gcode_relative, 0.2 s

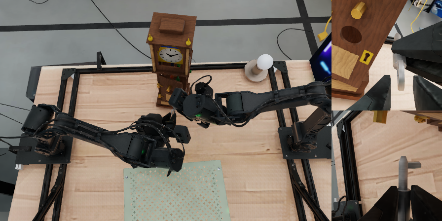R 82 -10 221, 47 63 -62, -17 -62 -76, 9. L 47 7 218, 85 -42 -32, -27 -87 42, 15. Camera -287 1 1009, 41 3 -91, -1 -100 -4

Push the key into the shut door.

T1 G91 G1 X0.0 Y0.0 Z0.0 A0.0 B0.0 C0.0 S1.6
T2 G91 G1 X2.1 Y-1.4 Z-0.8 A0.0 B0.0 C0.0 S13.5
